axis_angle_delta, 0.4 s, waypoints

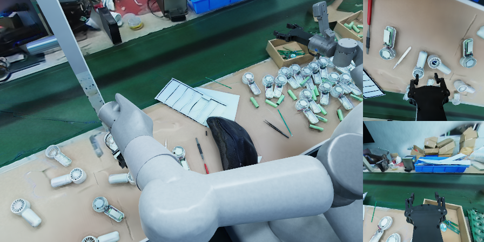R 564 -229 152, 96 14 -26, 13 -99 -3, 70. L 378 523 73, 0 -1 -100, -29 96 -1, 55. Camera -8 545 903, 45 -24 -86, -48 -88 0

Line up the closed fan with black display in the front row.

left position: -2.0 3.7 -0.5; rotation: 0.01 0.01 1.00 30.6; gripper: 4.7
